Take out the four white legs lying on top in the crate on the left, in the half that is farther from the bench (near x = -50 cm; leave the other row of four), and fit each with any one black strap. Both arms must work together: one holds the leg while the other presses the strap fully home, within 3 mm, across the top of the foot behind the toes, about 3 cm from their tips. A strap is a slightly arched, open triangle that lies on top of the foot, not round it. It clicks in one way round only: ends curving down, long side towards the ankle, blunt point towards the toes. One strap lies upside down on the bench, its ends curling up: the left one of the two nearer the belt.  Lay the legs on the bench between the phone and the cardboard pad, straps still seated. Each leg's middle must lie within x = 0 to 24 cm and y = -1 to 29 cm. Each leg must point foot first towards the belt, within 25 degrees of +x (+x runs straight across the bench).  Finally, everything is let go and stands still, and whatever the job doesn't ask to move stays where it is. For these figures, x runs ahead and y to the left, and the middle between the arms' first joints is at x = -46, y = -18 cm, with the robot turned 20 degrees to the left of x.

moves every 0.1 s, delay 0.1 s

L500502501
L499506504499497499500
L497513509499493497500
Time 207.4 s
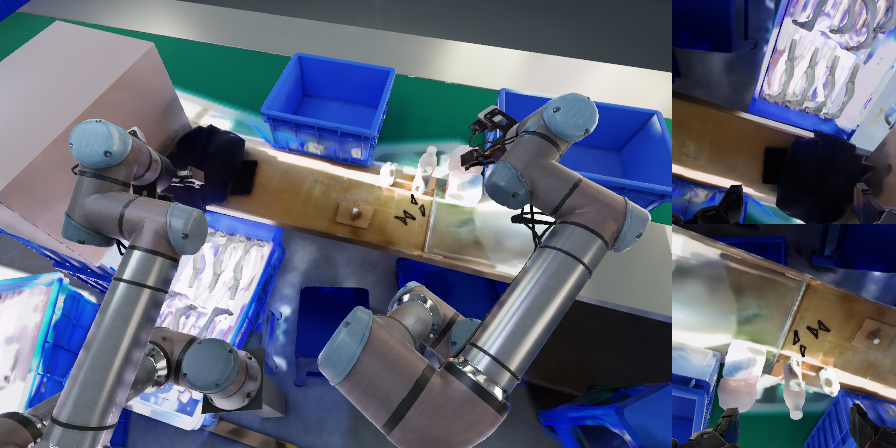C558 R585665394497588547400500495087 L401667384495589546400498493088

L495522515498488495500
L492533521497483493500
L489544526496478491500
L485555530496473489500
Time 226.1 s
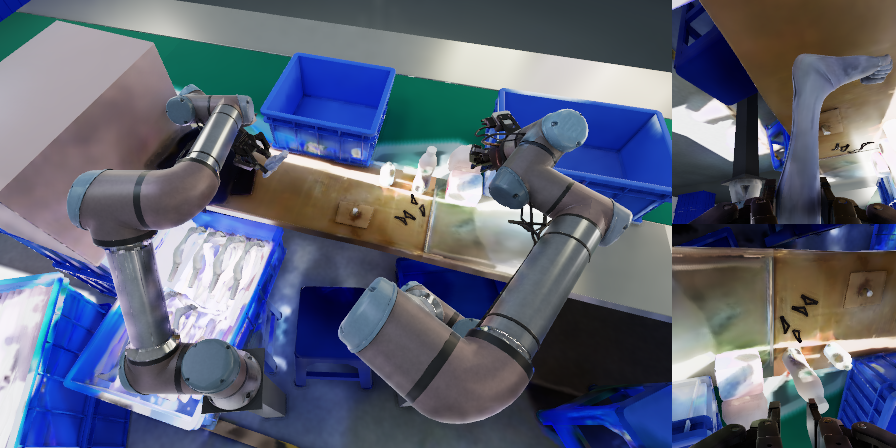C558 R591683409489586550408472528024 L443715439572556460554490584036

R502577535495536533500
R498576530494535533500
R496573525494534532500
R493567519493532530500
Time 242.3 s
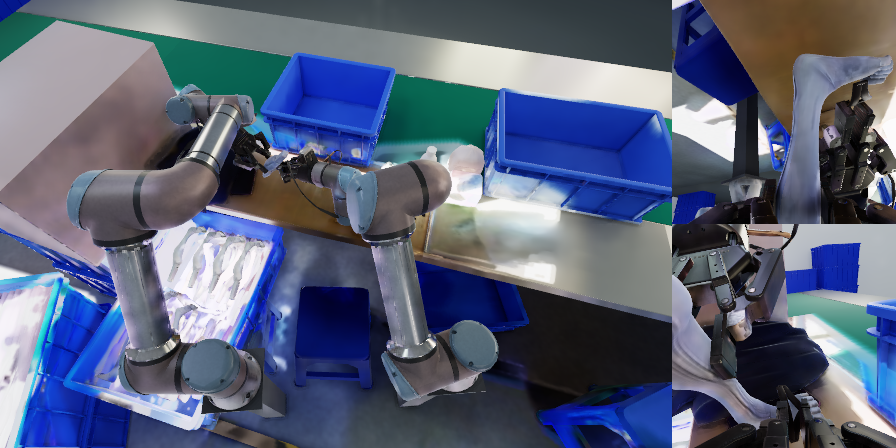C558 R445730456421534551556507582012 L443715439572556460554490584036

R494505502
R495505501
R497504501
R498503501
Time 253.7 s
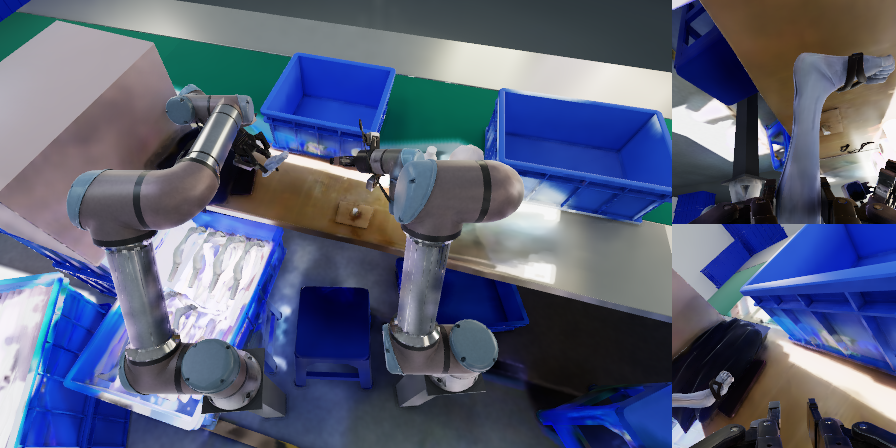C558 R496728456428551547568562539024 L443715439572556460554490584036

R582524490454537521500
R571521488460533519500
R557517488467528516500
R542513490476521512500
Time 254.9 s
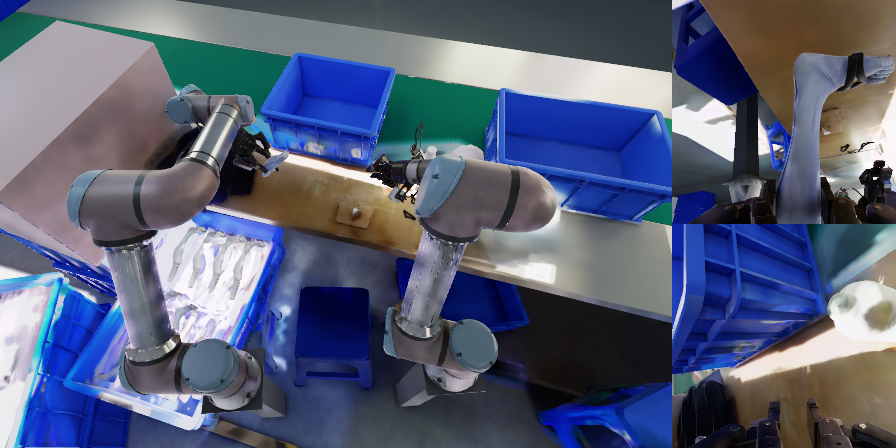C558 R525736451435557549549582469024 L443715439572556460554490584036

R520506493488510506500
R531510488480517510500
R543514483473524515500
R552518477466531519500
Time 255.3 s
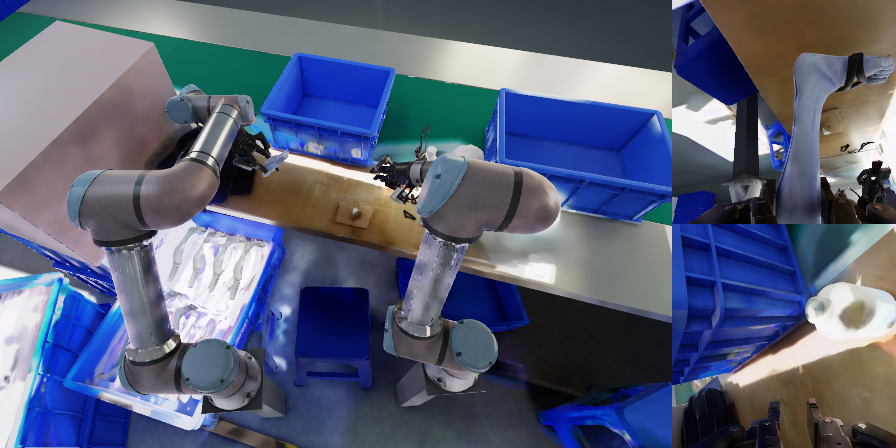C558 R529737449435559549542581459024 L443715439572556460554490584036

R559520472461536523500
R562522466458541527500
R562522462455543529500
R559522458455545530500
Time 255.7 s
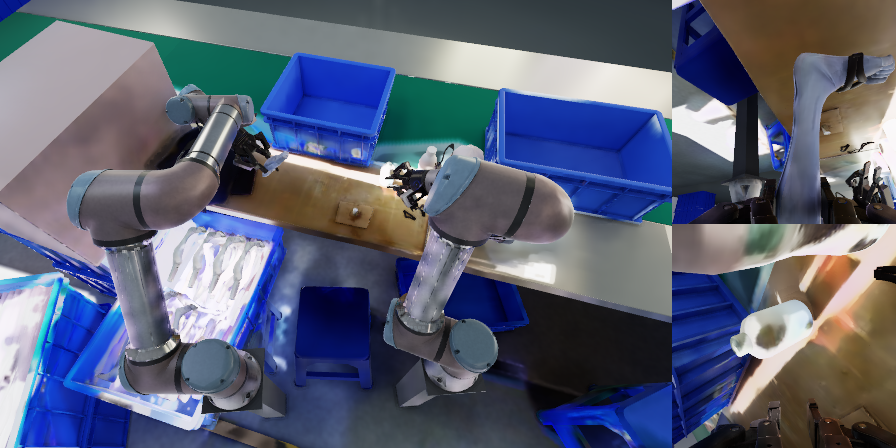C558 R543742443438561549511569428024 L443715439572556460554490584036

R554521457455545531500
R548520457458543530500
R541518459461540529500
R534516463466536526500
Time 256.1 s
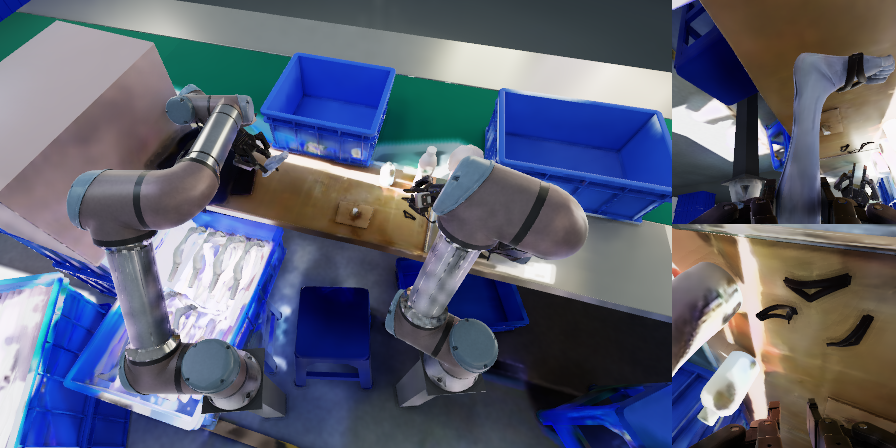C558 R556747432440563549466536413024 L443715439572556460554490584036

R526512469472529521500
R518509477480522516500
R511506485487514510500
R506503491493508506500
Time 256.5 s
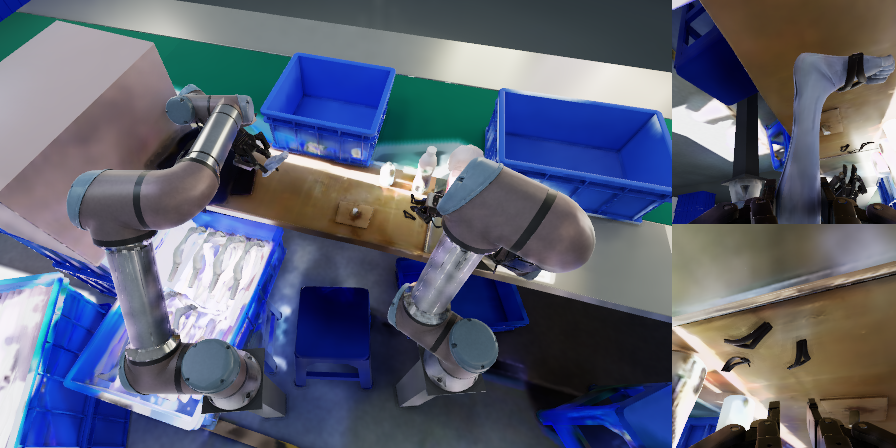C558 R563750424440563550440506420024 L443715439572556460554490584036

R503502496496504503500
R501501498
hold
hold
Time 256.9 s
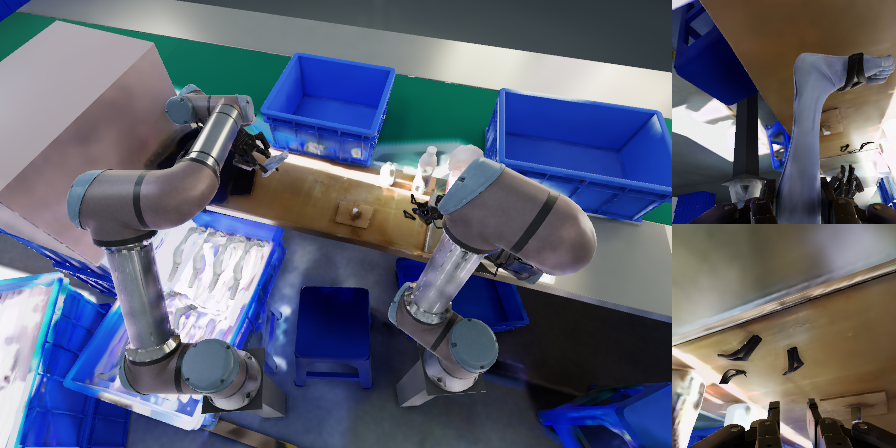C558 R564751423441563550436500424024 L443715439572556460554490584036

hold
L500502500502501500490
L498510503506504501490
L496522506513508502490
L492536511520513504490
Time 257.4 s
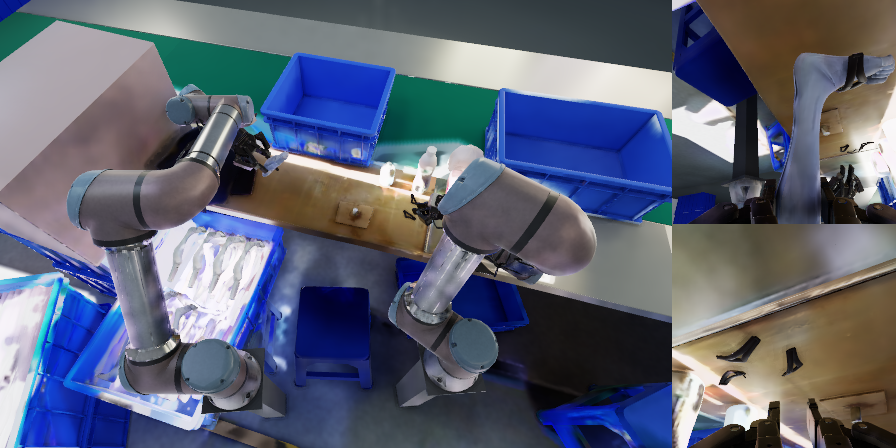C558 R564751423440563550435499424024 L443715439572556460554489583036

L489549517527517506490
L486560523534521508490
L483567529538525510490
L481570534542527512490
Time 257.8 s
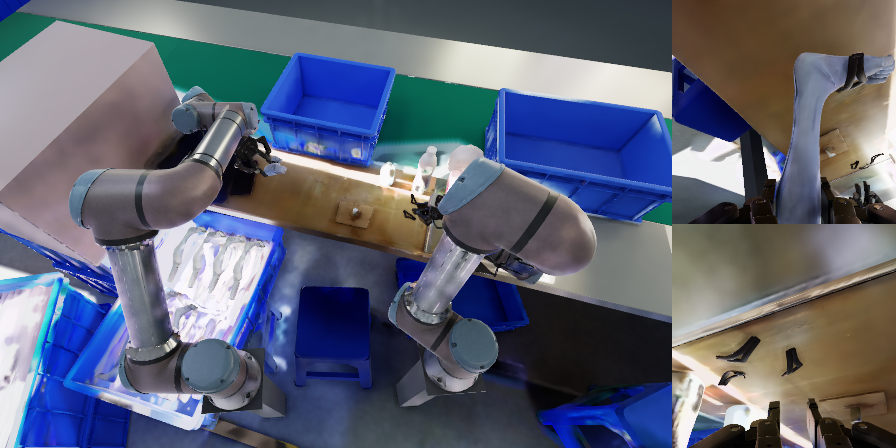C558 R564751423440563550435499424024 L441725443565567465565474571036

L479569539543528514490
L478565542543528515490
L478558543541527516490
L479549541538525516490
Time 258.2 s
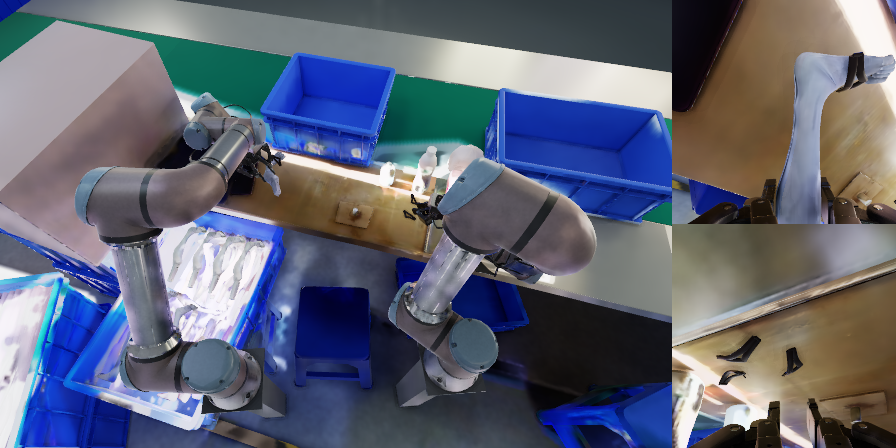C558 R564751423440563550436500424024 L437742452551583479582460542036

L481539538533522515490
L484530532527517513490
L488521524520513510490
L492514515513508507490
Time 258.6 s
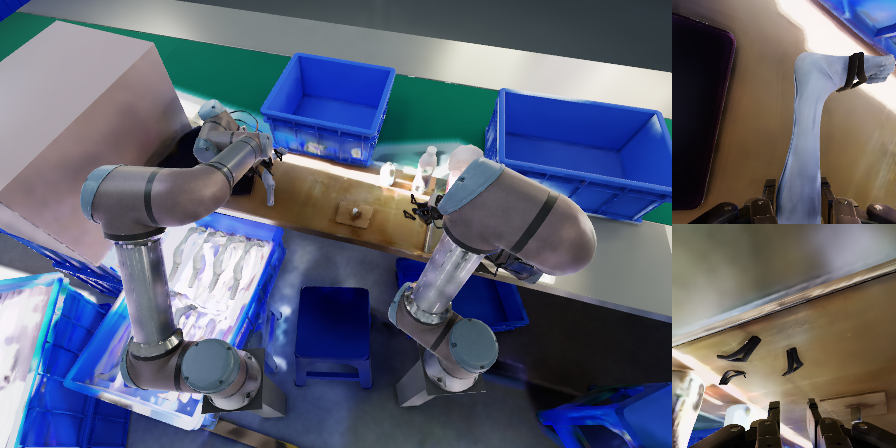C558 R564751423441563550436500424024 L432752462539592496591462514036

L496509508507505504490
L498505504504502502490
L499504501
L500503500
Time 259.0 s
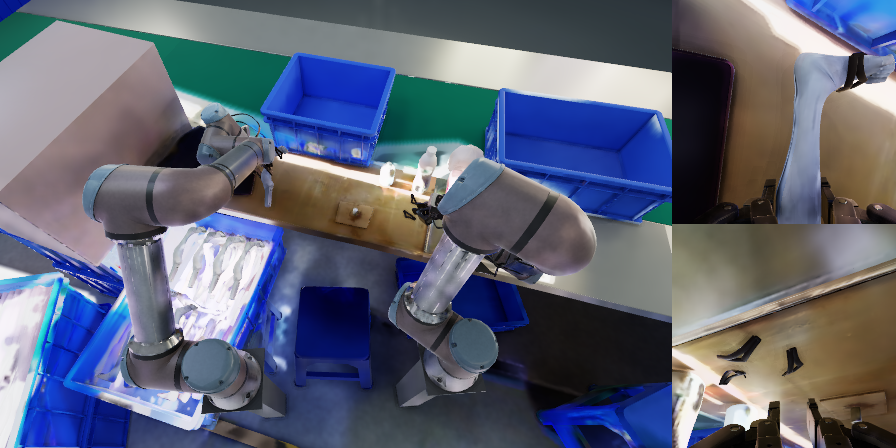C558 R564751423441563550436500424024 L431754464535594502593465506036

L500502500
hold
hold
hold
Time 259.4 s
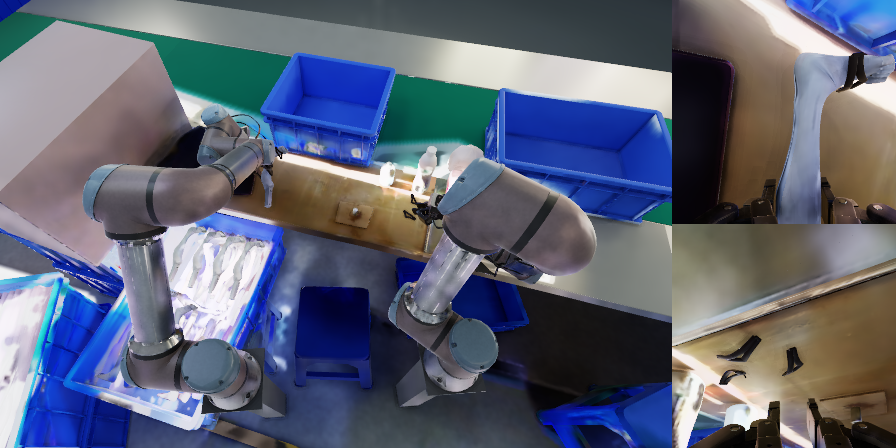C558 R564751423441563550436500424024 L431754465535594503593465506036

hold
L500506500
L500512500
L500515500
L500517500
L500518500
L500516500
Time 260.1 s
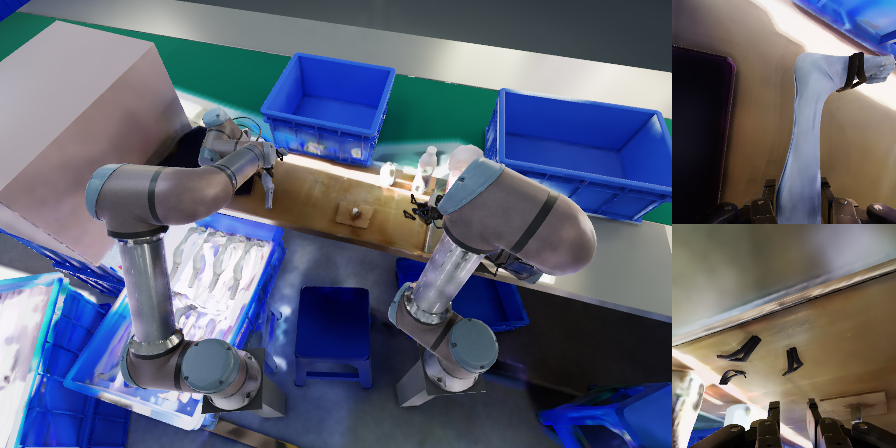C558 R564751423441563550436500424024 L431758465535594503593465506036

L500513500
L500509500
L500506500
L500503500
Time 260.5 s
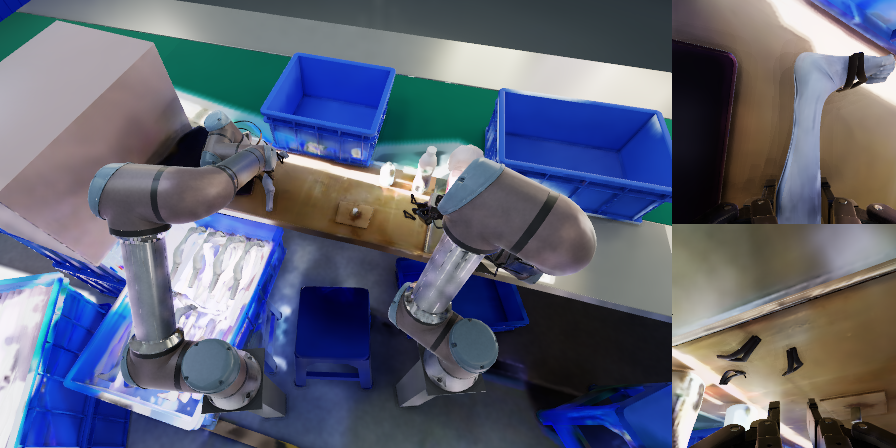C558 R564751423441563550436500424024 L431761465535594503593465506036

hold
L500500500500500500514
L500500500500500500509
L500499500500500500509
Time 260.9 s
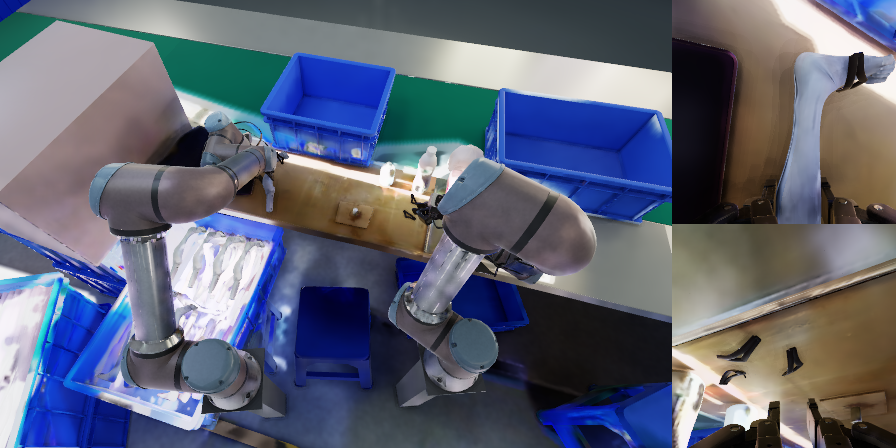C558 R564751423440563550436500424024 L431762465535594503593465506036

L500499500500500500509
L500499500500500500508
hold
hold
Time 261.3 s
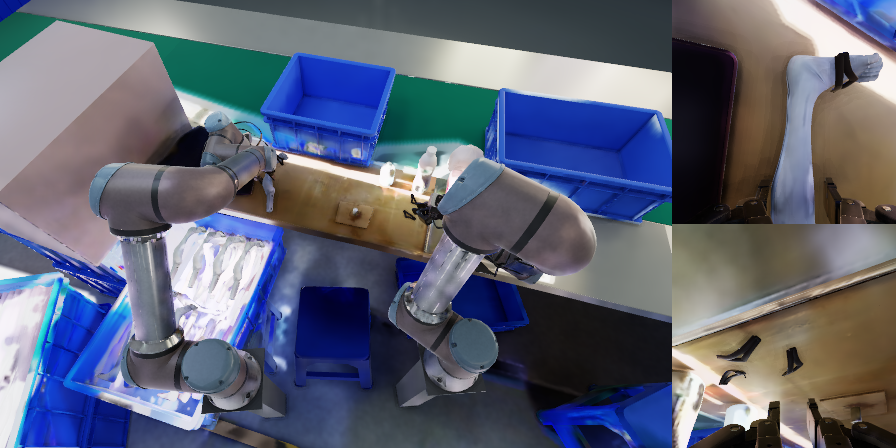C558 R564751423440563550436500424024 L431762465535594503593465506045

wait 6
L500477500
L500455500
L500434500
L500420500
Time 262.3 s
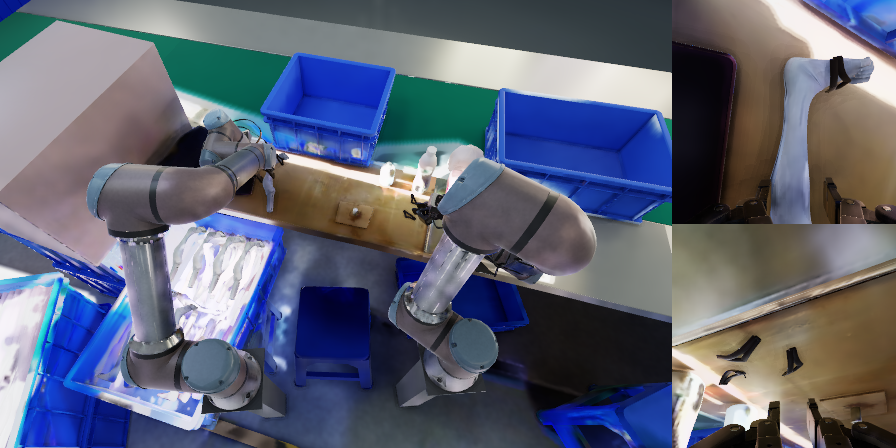C558 R564751423440563550436500424024 L431757464535594503593465506045

L490416489498494504500
L481415477497488509500
L481436478497488508500
L476437471497484511500
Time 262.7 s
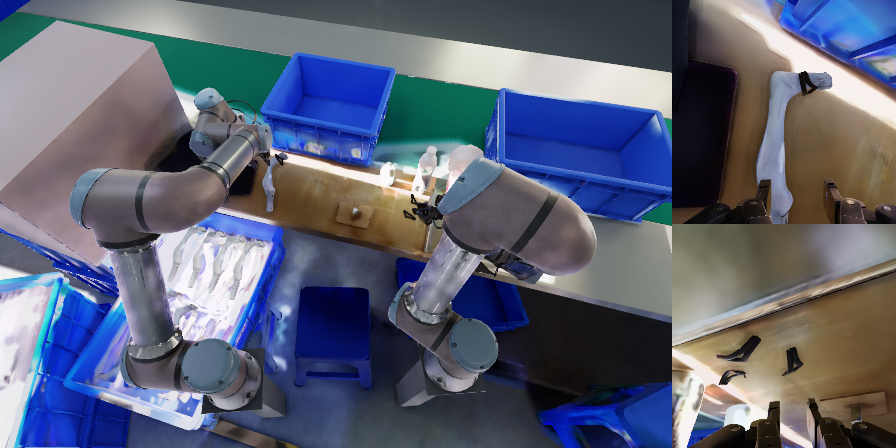C558 R564751423440563550436500424024 L429738463532595503594468510045

L472438466497481513500
L468433460497482512500
L464427456497484511500
L472443465498489507511
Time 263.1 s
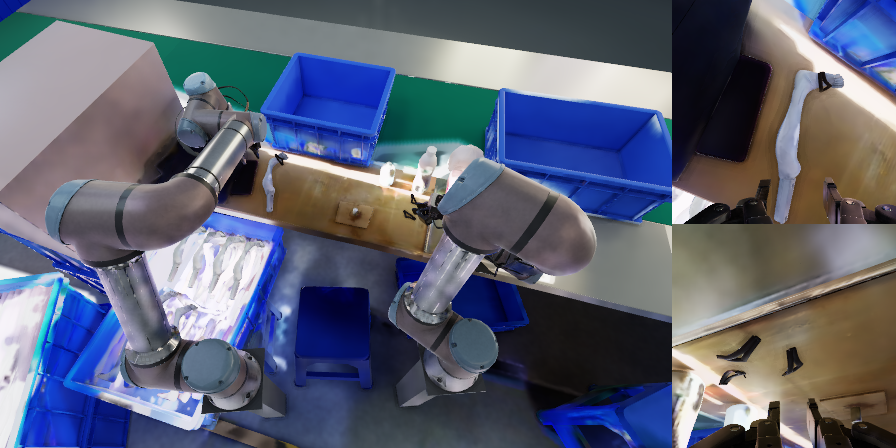C558 R564751423441563550436500424024 L423722455523597505594477524045

L471442463498493505511
L470439462499496502511
L476451471499498501511
L482465479500499501505
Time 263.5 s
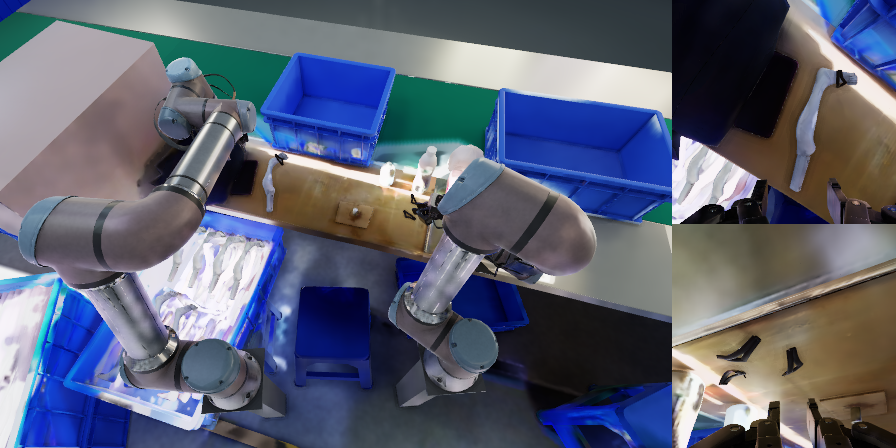C558 R564751423441563550436500424024 L416709448517598505593482531051

L489480488
L494490494
L497496497
L498498499
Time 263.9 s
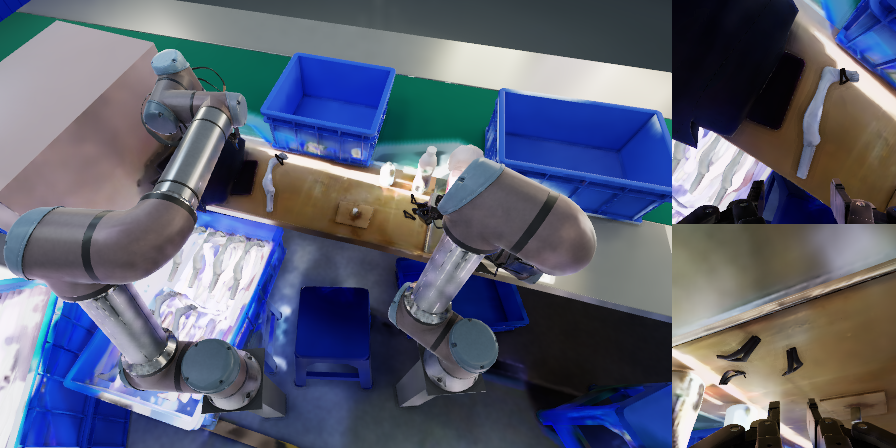C558 R564751423441563550436500424024 L412700443517598505593482531056

hold
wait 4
R500504500
R500507500
R499511500
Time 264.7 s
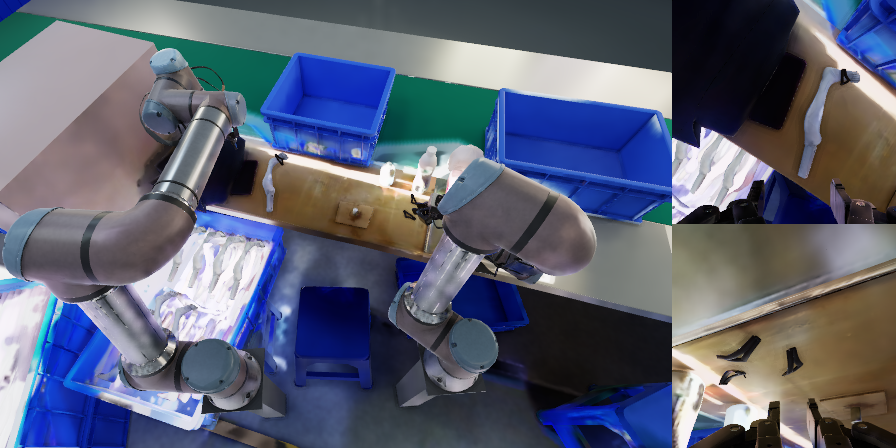C558 R564751423441563550436500424024 L412700443517598505593483531056

R499512499
R499512499
R499512499
R499511499
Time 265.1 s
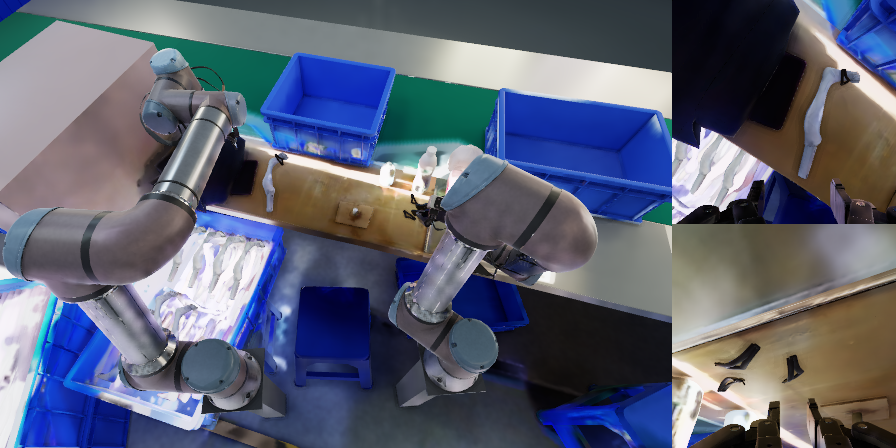C558 R564753423441563550436500424024 L412700443517598505593483531056

R499510500
R499510500
R499509500
R499508500
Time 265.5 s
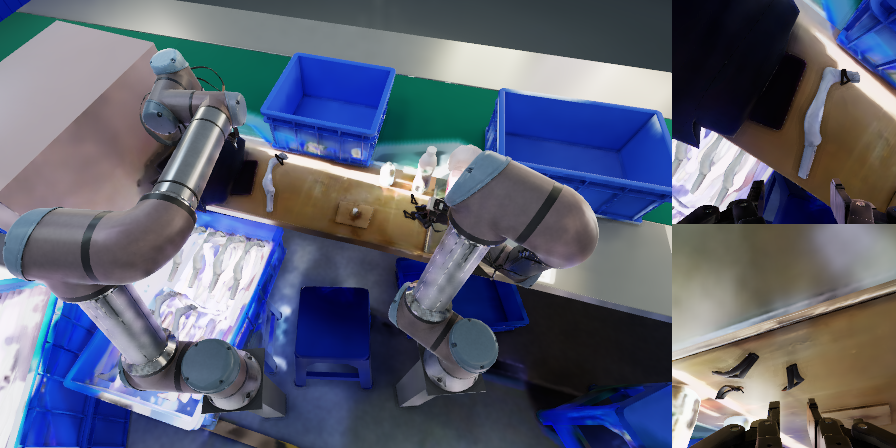C558 R563756423441563550436500424024 L412700443517598505593483531056

R499507500
R499506500
R499506499
R499505499
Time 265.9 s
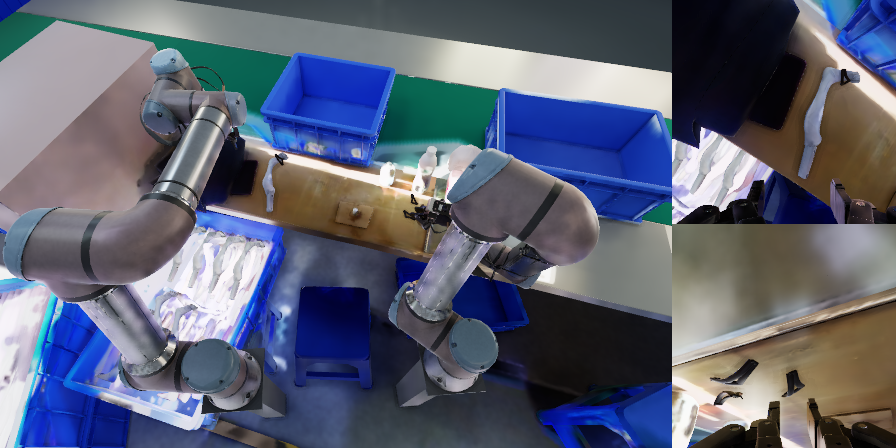C558 R563757423441563550436500424024 L412700443517598505593483531056

R499505499
R499505500
R499505500500501500500
R499505500
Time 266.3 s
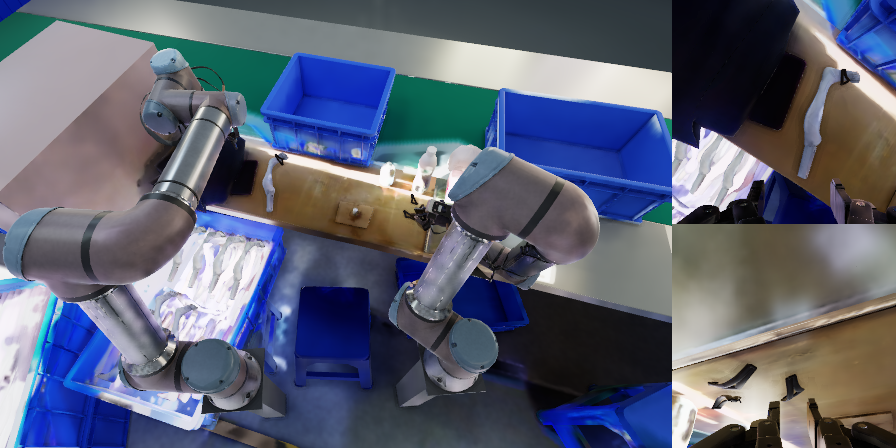C558 R563759423441563550435500424024 L412700443517598505593483531056

R499505500
R499505500
R499505500
R499505499
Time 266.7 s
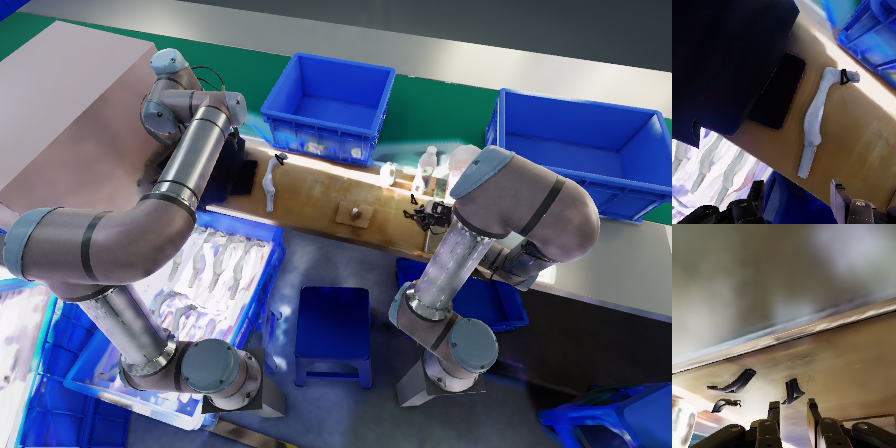C558 R563760423441563551435500424024 L412700443517598505593483531056

R499504499
R499503499
R499502500
hold
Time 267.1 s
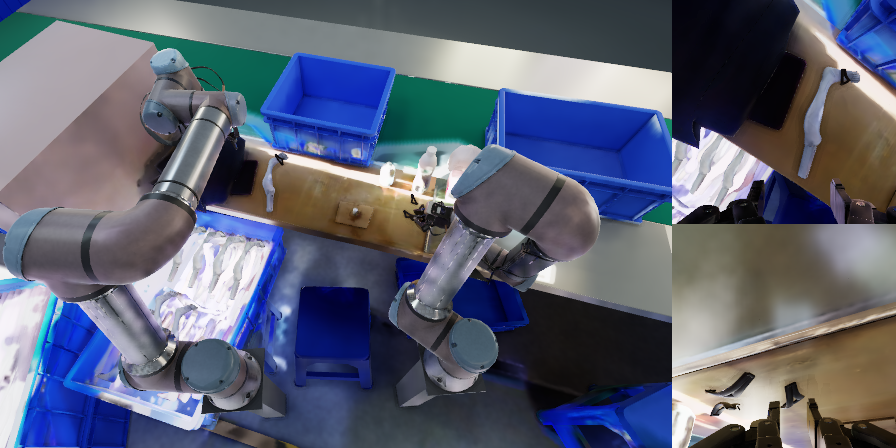C558 R563760423441563551435500424024 L412700443517598505593483531056

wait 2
R500501500
hold
R500501500
R500502501
R500502501
R499503501
